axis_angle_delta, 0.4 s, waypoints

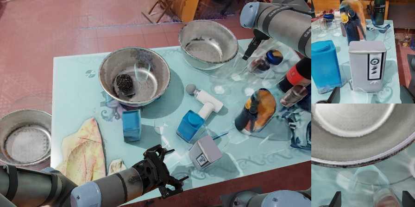R 623 -611 106, 0 0 -100, 68 -74 0, 88. L 193 -161 119, 21 -88 -42, -97 -23 0, 88. Camera 78 4 751, 47 -18 -86, -20 -97 9

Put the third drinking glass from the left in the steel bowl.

right position: -0.1 0.2 -4.3; rotation: 0.27 -0.57 0.78 0.1
left position: 0.0 0.0 0.0; rotation: 0.47 0.63 0.61 0.1
